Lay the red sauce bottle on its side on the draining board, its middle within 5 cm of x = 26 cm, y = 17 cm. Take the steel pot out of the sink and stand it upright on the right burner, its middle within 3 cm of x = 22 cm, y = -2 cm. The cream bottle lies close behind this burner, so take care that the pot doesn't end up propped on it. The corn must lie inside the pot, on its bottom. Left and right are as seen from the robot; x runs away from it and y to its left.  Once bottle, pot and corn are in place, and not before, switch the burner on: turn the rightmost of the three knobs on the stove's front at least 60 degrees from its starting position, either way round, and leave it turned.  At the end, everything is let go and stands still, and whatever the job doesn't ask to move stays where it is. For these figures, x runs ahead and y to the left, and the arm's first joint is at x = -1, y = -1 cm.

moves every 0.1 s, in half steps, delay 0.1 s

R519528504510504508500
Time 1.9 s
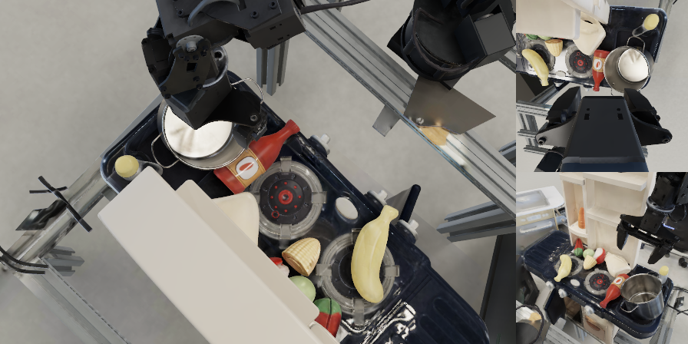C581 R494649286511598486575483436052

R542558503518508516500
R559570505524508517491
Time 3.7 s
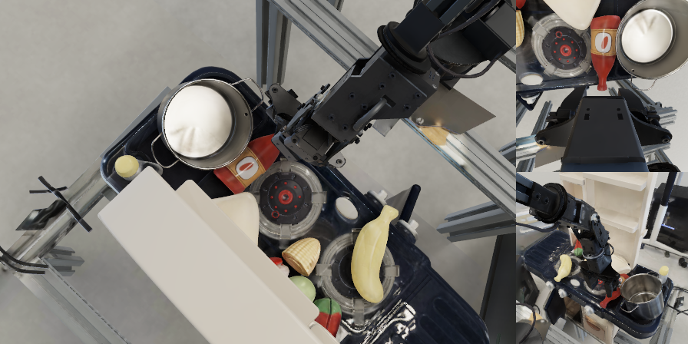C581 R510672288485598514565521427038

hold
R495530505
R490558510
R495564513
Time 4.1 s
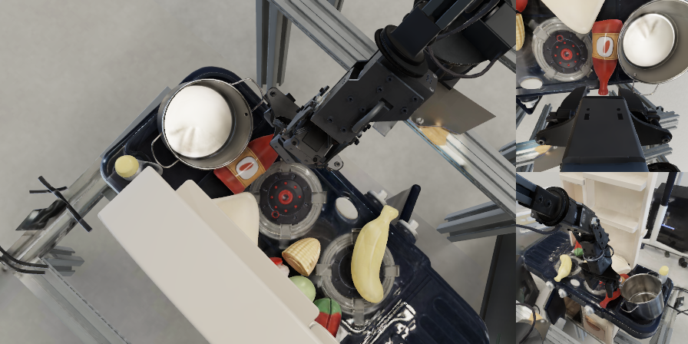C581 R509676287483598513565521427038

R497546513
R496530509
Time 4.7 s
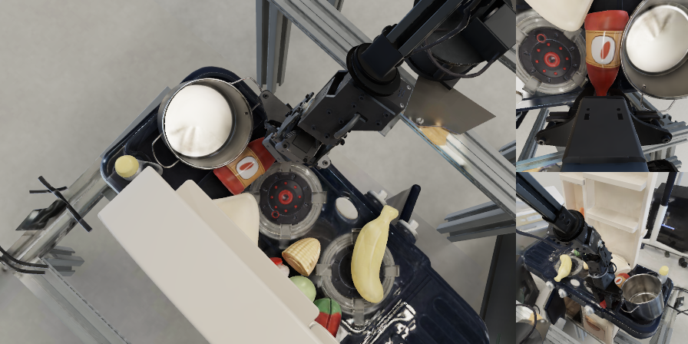C581 R508684289484598514564521426016

R500502502502500498486
R500502502500500498486
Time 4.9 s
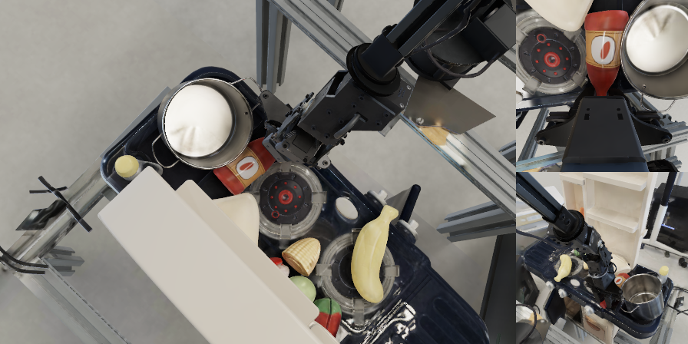C581 R508684290484598514564521426016

R517494504
R532486505
R538464497
R538446487
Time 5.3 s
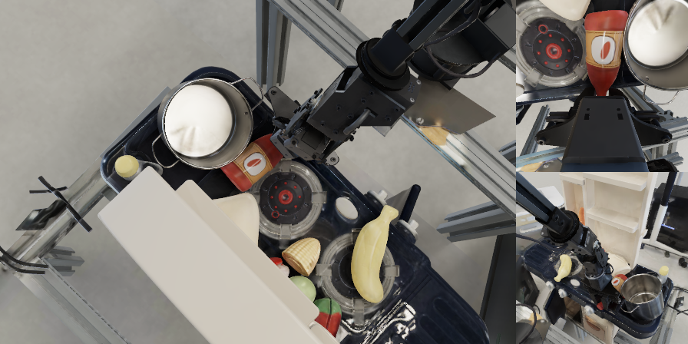C581 R511683290485598515564521426016

R531426473
R519412467
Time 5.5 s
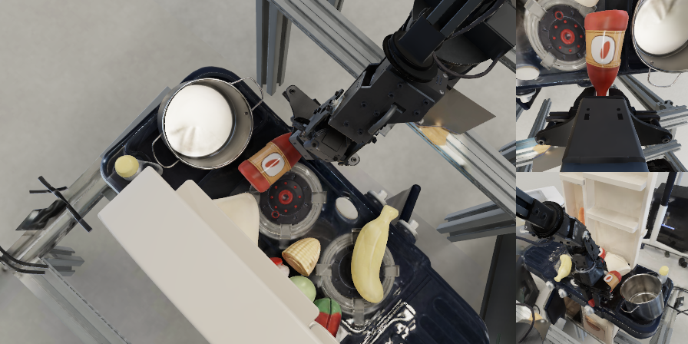C581 R516678290487598517565522427016

R505438470493500506490
R498472482493500506490
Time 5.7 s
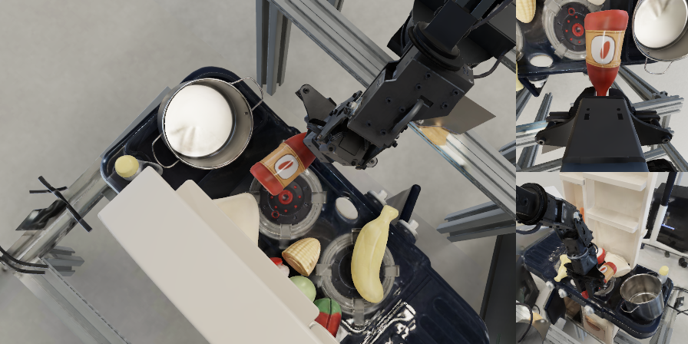C581 R518671288486598517566522428016

R499492494
R497492495
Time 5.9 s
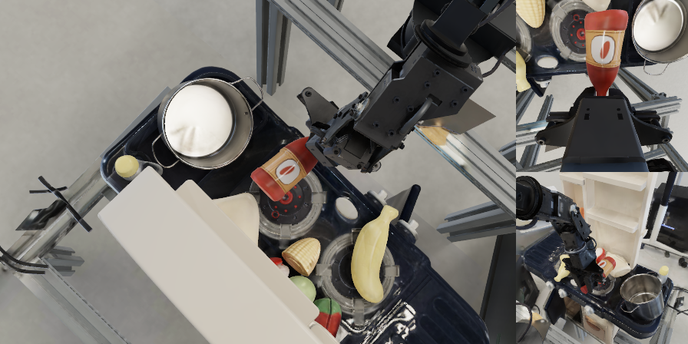C581 R518669287485598516566522428016

R497492495
R497492495
R499494496
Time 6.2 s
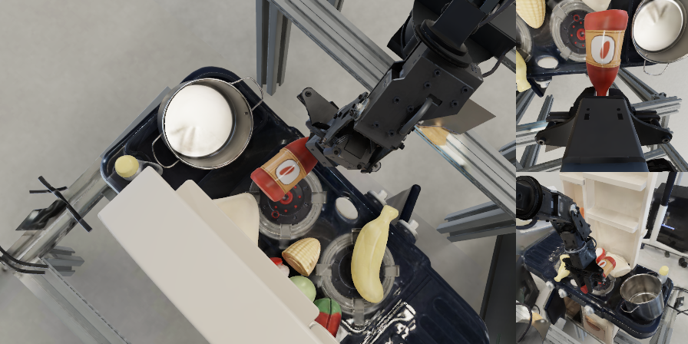C581 R518669287485598516566522428016

R500496498
hold
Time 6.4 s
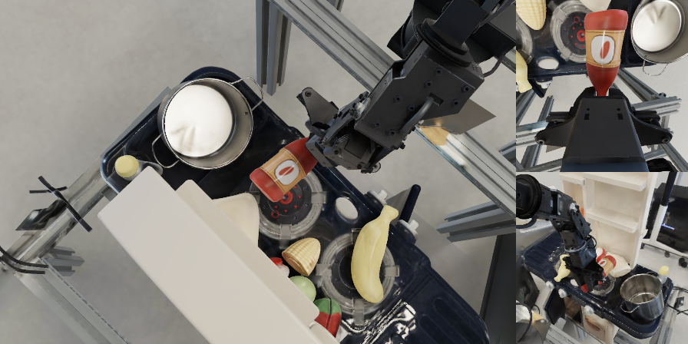C581 R518669286485598516565522428016

hold
hold
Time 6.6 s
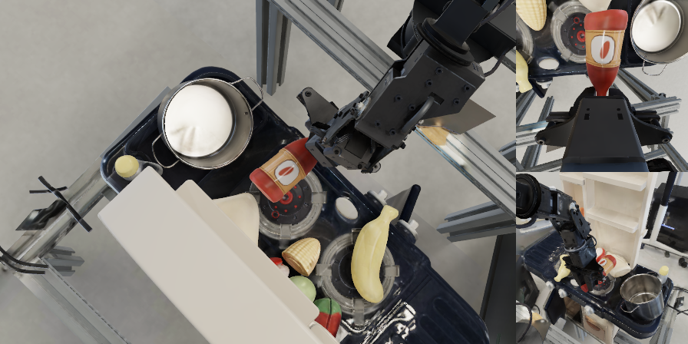C581 R518668286485598515565522428016

hold
R525500466
R550500431
R560498412500494498490
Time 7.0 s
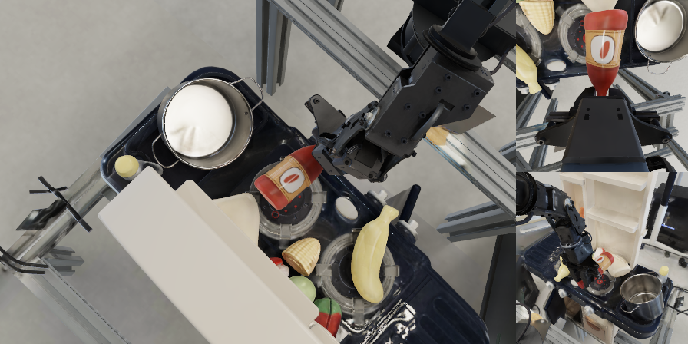C581 R521668282484598514563521426016

R563502416503494497490
R563504416499496496490
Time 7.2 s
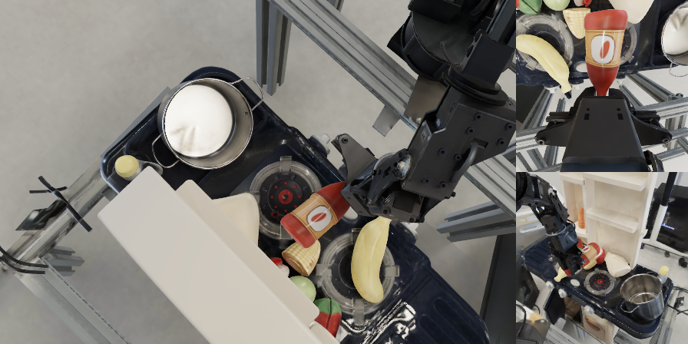C581 R527667273485598513564520426015

R563508416497494495490
R561510418493494489490
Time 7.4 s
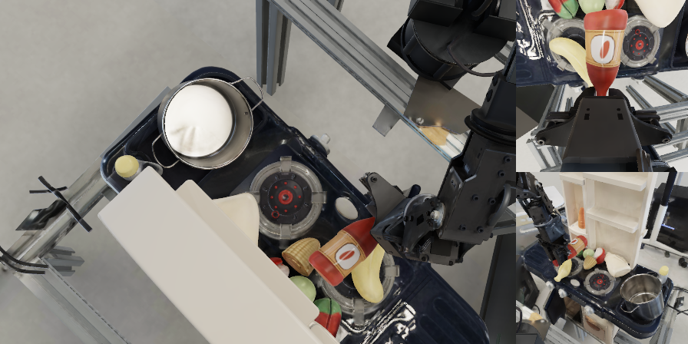C581 R533667264486598511565518426015

R563514418489494486490
R562520420486494485490
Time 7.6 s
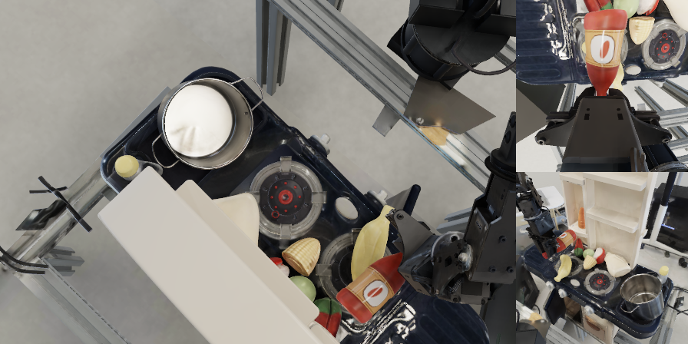C581 R540668256491599508567512427015

R561526418484494483490
R541552446490496490490
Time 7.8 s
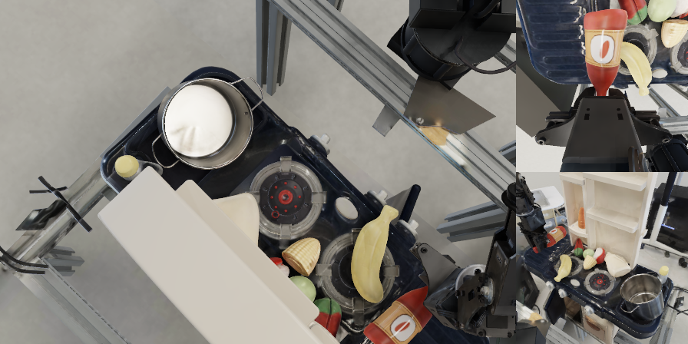C581 R546669248497600502569504428015

R520576471
R507574494
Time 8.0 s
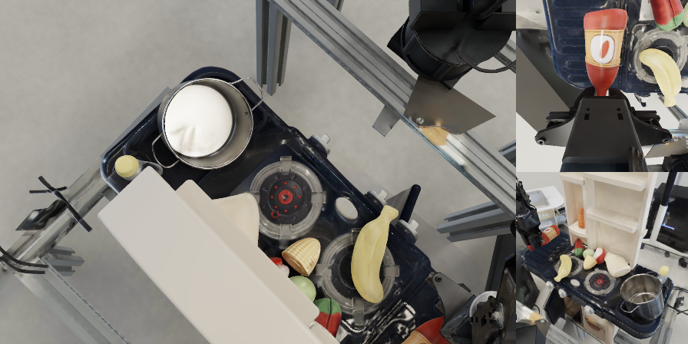C581 R549674242499600497570499429015

R503562503
R499540506
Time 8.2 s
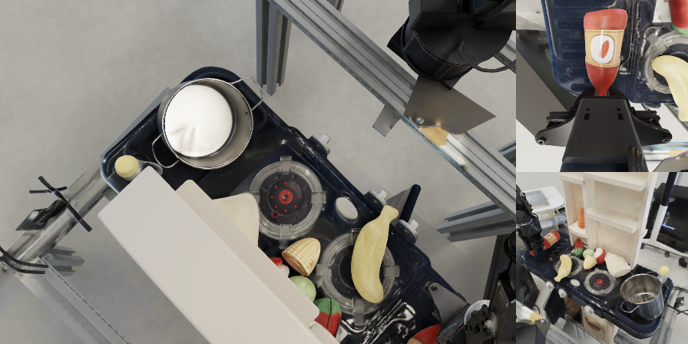C581 R550680240499600497570498429015

R500530508
R500518508502500500518
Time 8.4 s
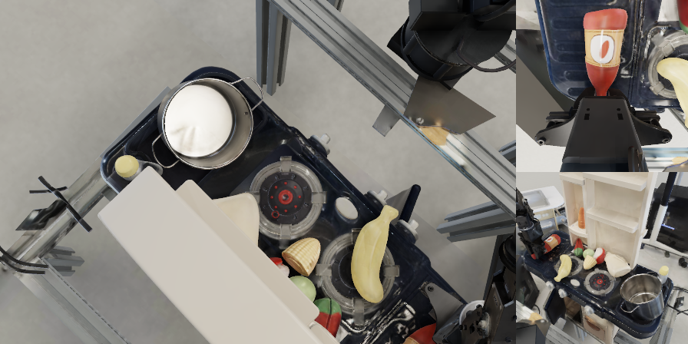C581 R550683240499600497570499429015

R500514508504500499518
R500510508502500500515
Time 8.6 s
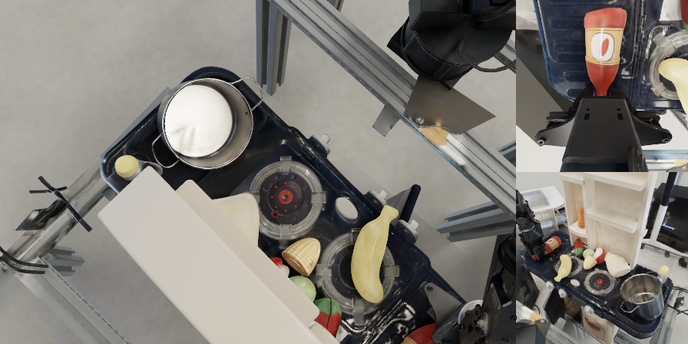C581 R550683240500600497570498429024

R499510506
R499510506
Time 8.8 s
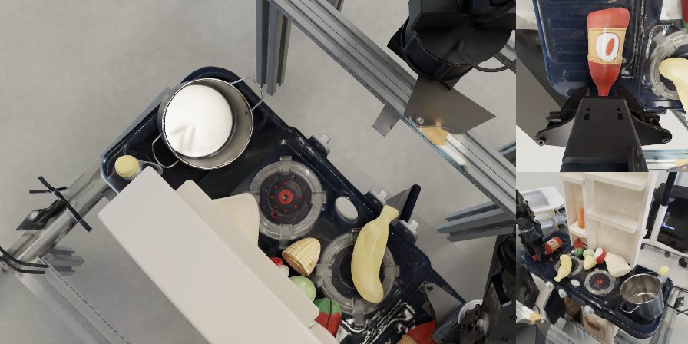C581 R550683240500600497570498429032

R499510506
R499506504
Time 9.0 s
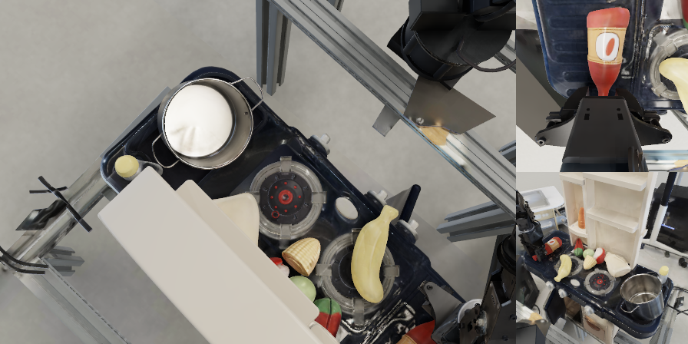C581 R550684240500600497570498429032

R499504504
hold
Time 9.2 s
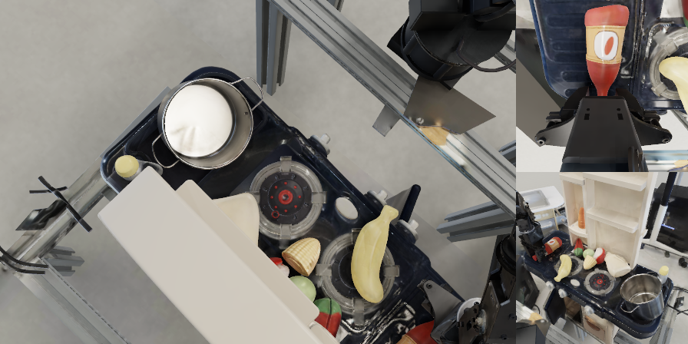C581 R550684241500600498570499428032

hold
hold
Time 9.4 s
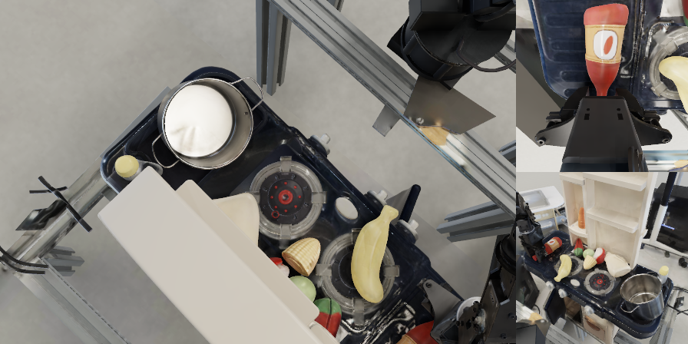C581 R550684241500600498570499428032

hold
R500464500
R500428500
R486412501
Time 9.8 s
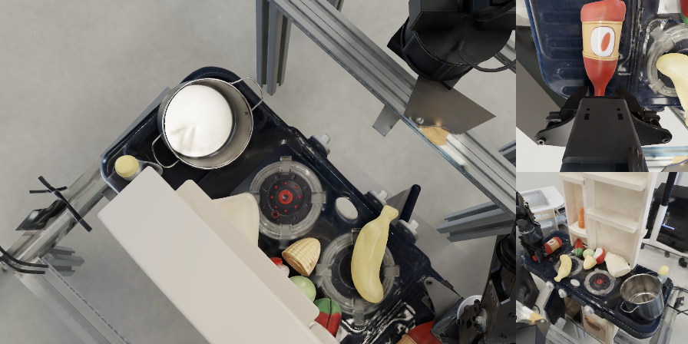C581 R550682242500600501570501428032

R471410500494498501500
R440442518496494501508
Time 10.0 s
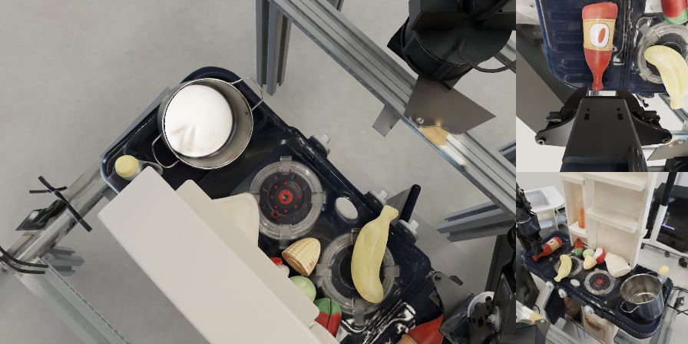C581 R550674243500600501570501428032

R412472528496492501508
R398490538498496502510
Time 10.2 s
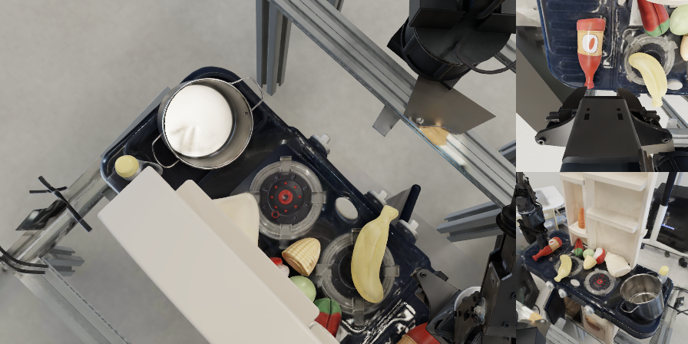C581 R543669244500600499572499431037

R400496547500496502506
R403498545500496500509
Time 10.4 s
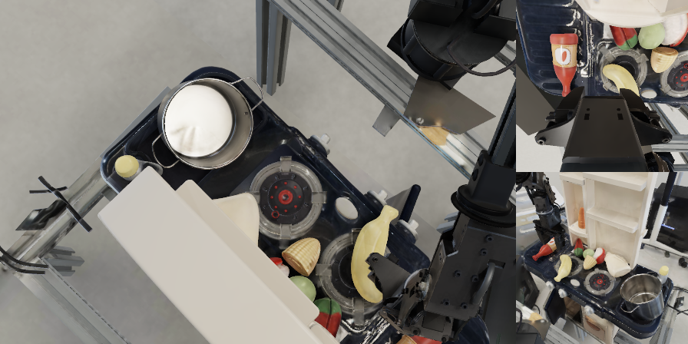C581 R533669249500600500574500433043

R403498543500496500506
R424498534498498500506
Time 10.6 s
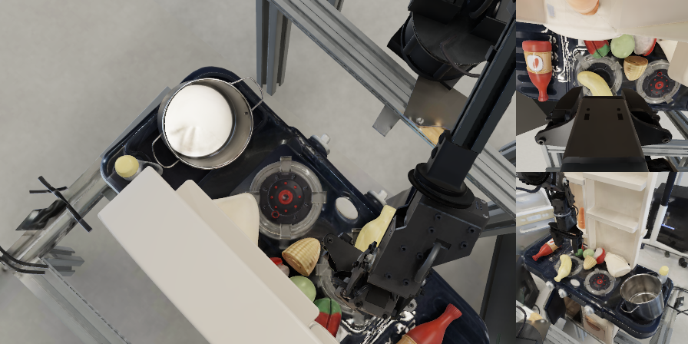C581 R523669253499600500576501435048

R444498525
R472496511
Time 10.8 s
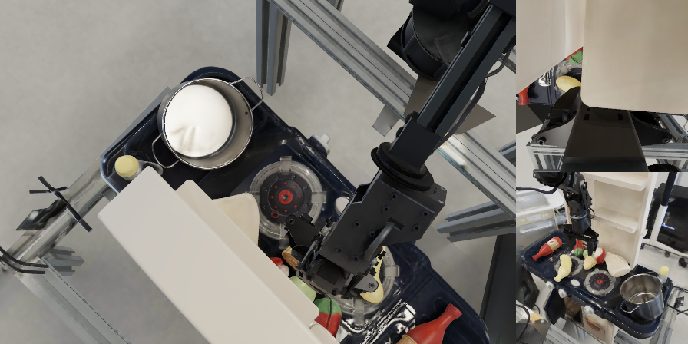C581 R516669257499600500576501435051

R488498503
R496498499
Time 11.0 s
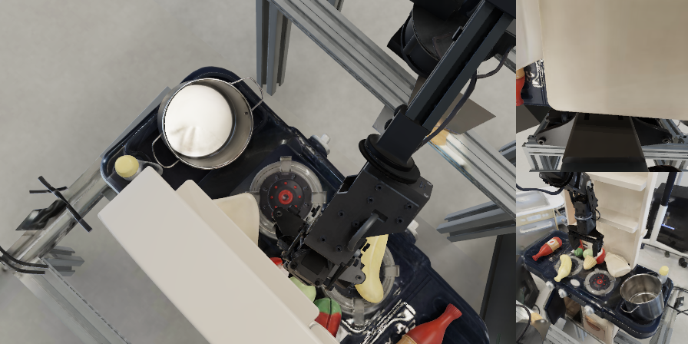C581 R514669258499600500576500435051

R497498497
R497498497
R498498498
R498528498
R498558498
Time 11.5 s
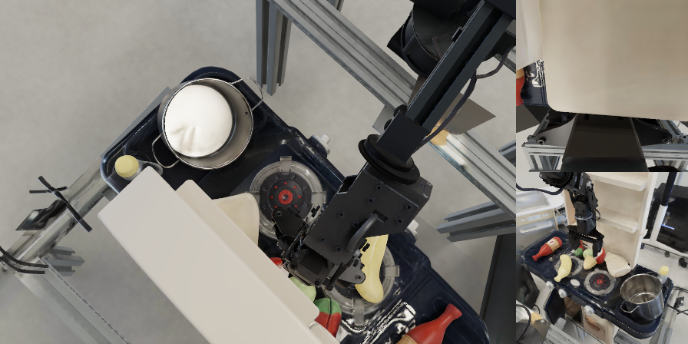C581 R514670257499600499576500435051

R503552505
R503544505
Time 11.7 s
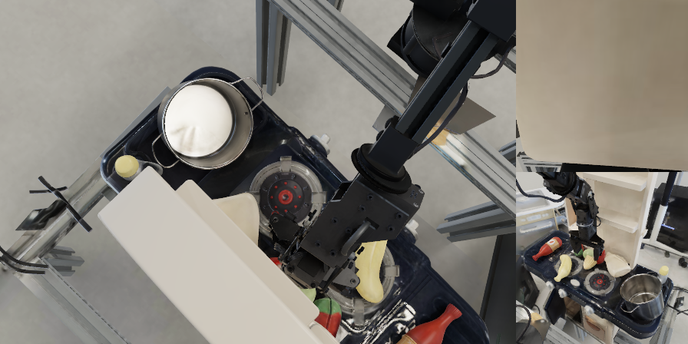C581 R513675257498600498576500435051

R501544504
R503538505
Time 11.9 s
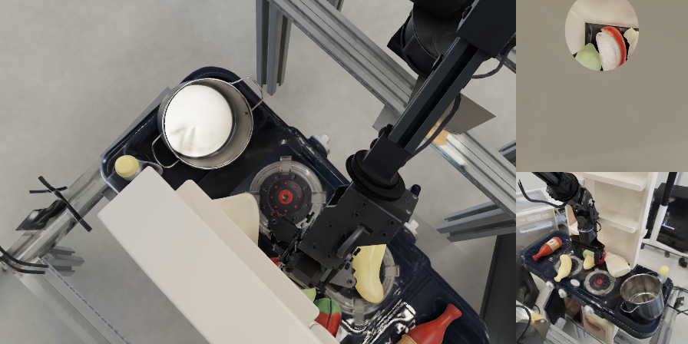C581 R513679256498600498576500435051

R503528505
R502512502502498500460
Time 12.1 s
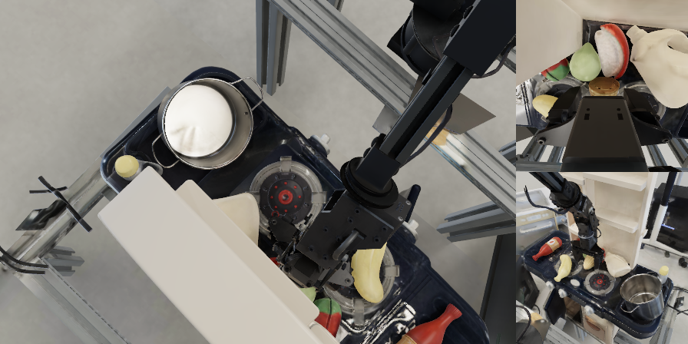C581 R513683257498600498576500435051

R503506503502498500460
R503502503502500500462
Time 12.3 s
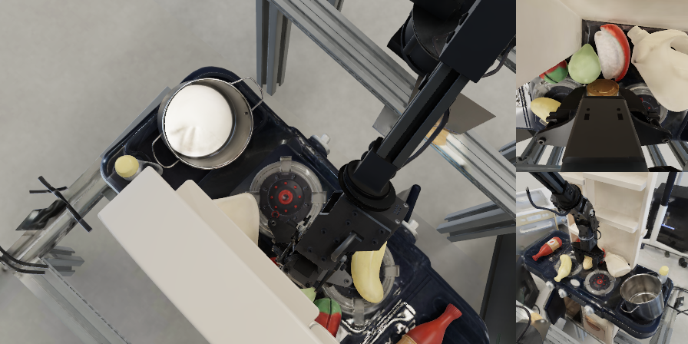C581 R513683257498600498576500435036

R503502503502500500469
R503502503502500500470
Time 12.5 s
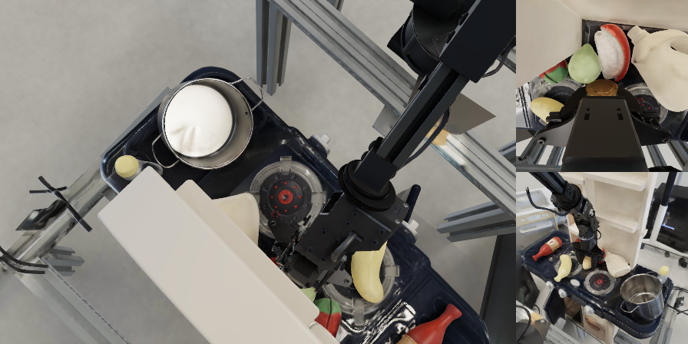C581 R513684257498600498576500435032

R503500503502500500470
R499470506
R497440507
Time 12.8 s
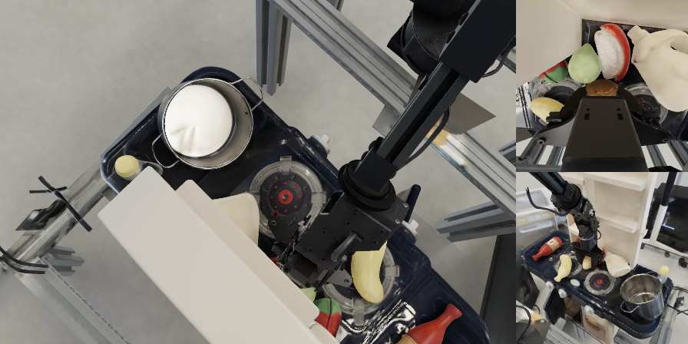C581 R514683257499600499576500435032

R485412516498516500490
R473398525497532503490
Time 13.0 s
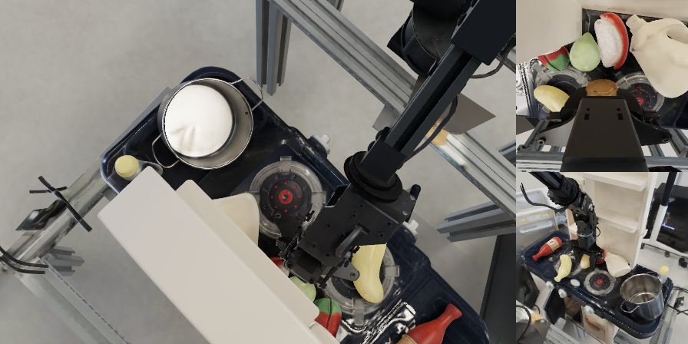C581 R515678259501600502576500435032

R476430514495524505490
R486470501495508505490
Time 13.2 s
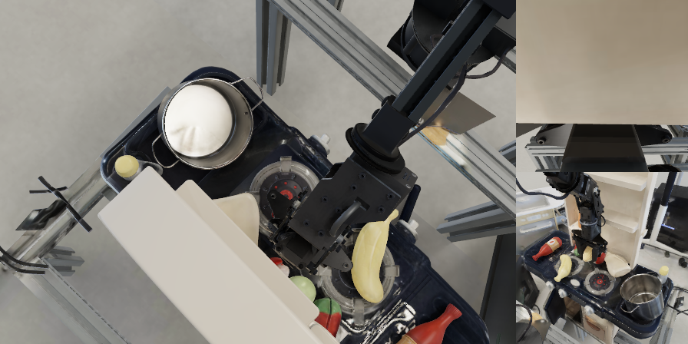C581 R512669262501600501569499428032

R494492499
R495494497
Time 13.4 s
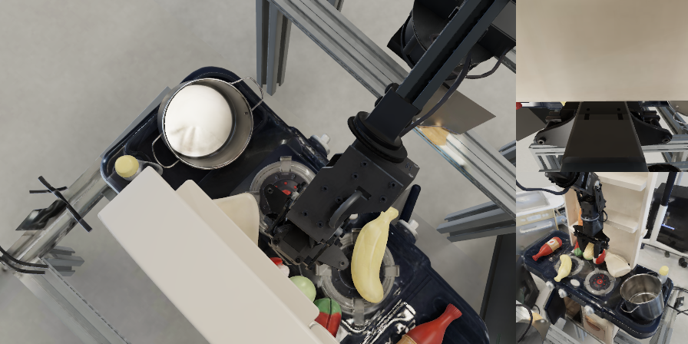C581 R512668262500600499568499427032

R496494499
R496494499
R498496498
R498496498
hold
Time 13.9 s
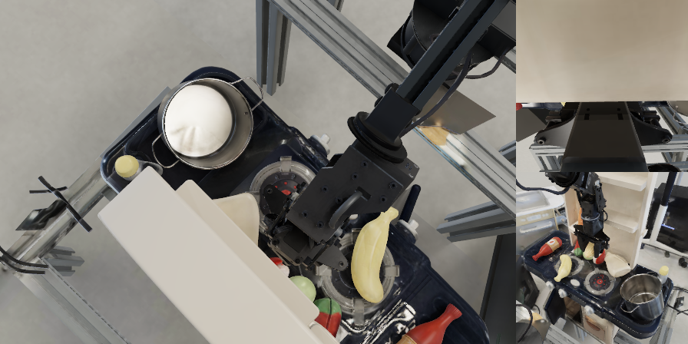C581 R511667262500600499568499426032

hold
hold
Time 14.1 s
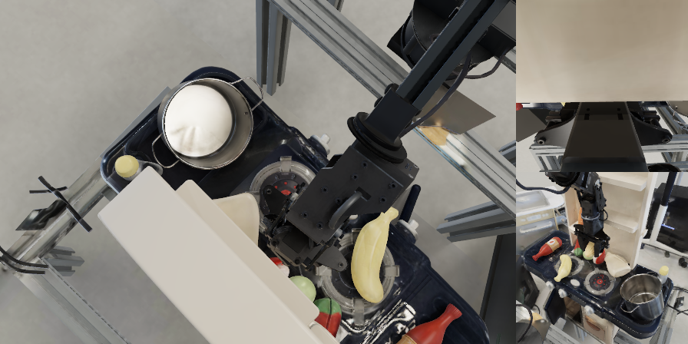C581 R511667262500600499568500426032

hold
R489498513499522506490
R480498527501544512490
R475496534500552516490
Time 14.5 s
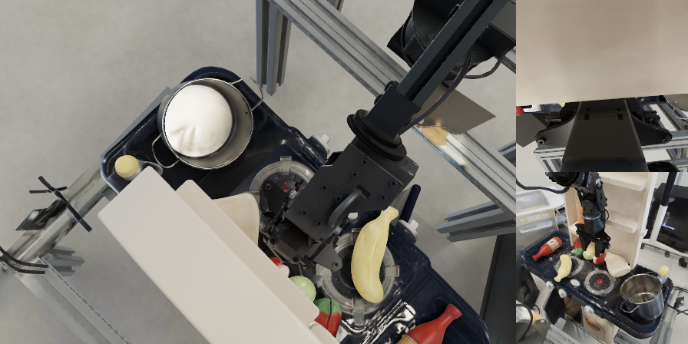C581 R509666263497600500559502419032

R477500536502552516490
R477500534502550516490
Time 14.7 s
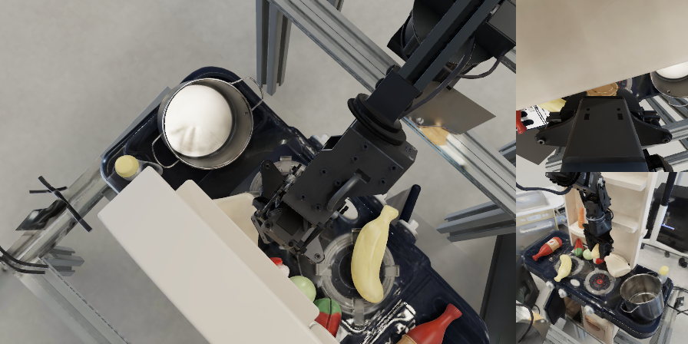C581 R507666266491600501541505409032

R477502534499550515490
R477502536499550515490
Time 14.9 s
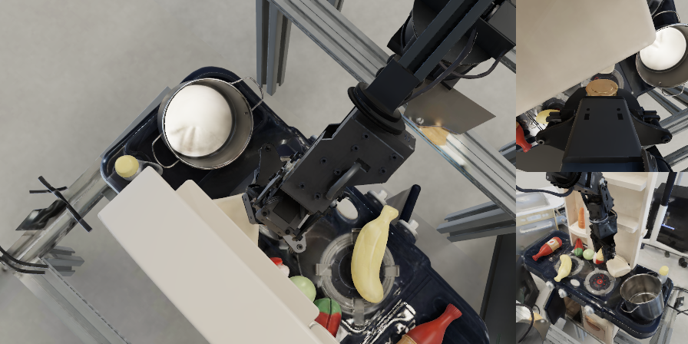C581 R504665270486599504523507403032

R477500536500550516490
R479502535502550516490
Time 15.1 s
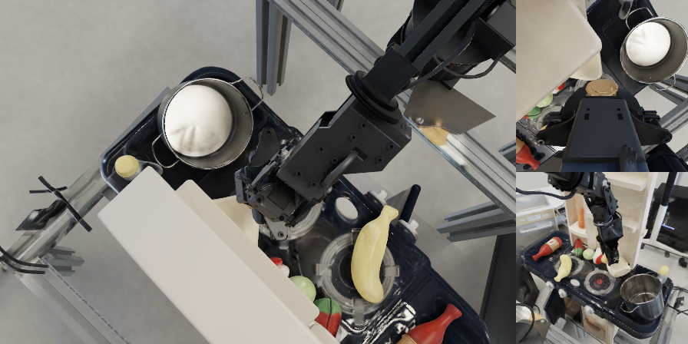C581 R502665273482598507503508400032

R477500534501550514490
R479502535501550514490
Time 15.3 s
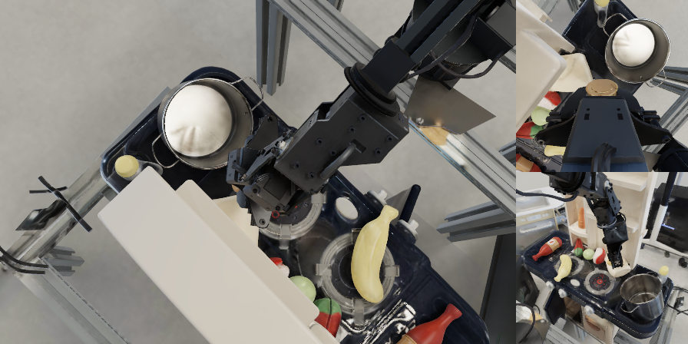C581 R499665277477597511484507402032

R479502535501552514490
R481504535501550514490
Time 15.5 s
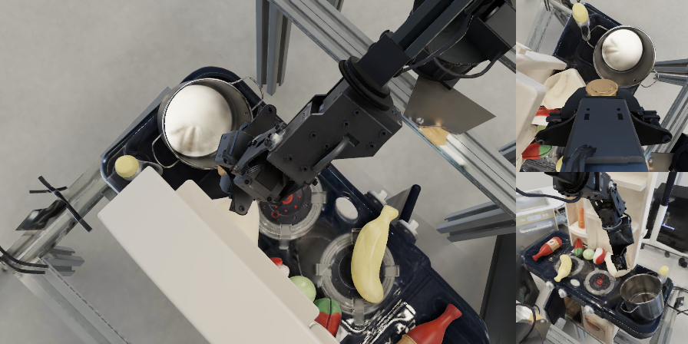C581 R496664280474595514465504407032

R482508537503550512490
R481518535500546510490
